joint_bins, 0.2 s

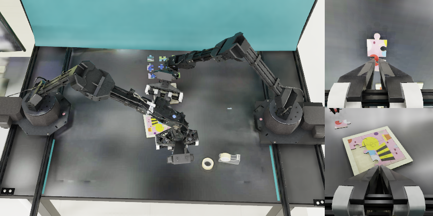R joints -28 49 -6 -117 -83 45, 41 10 15, -89 21 -41, 23 97 1, 0. L joints -15 46 -27 1 72 66, -136 -58 30, 1 1 -100, -15 99 0, 4. Camera -773 -23 1254, 56 1 -83, 3 -100 0

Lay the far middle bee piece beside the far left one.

128 128 128 128 128 128 0 128 127 134 128 122 128 0
